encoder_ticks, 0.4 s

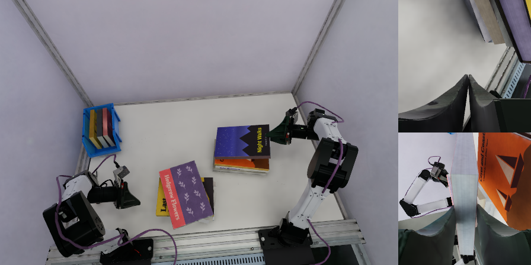R joints -25 116 86 -63 -74 -6, 374 -298 175, 39 88 -27, -5 -27 -96, 23. L joints 28 87 43 -71 54 73, 167 262 86, 17 -83 -53, -59 -51 63, 0. Camera -101 14 976, 54 -2 -84, -7 -100 -2
1767,3366,3032,1328,1201,1979,23,2364,3038,2537,1238,2667,2878,0

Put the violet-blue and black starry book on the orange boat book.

1762,3403,3027,1314,1202,1933,0,2364,3038,2537,1238,2667,2878,0
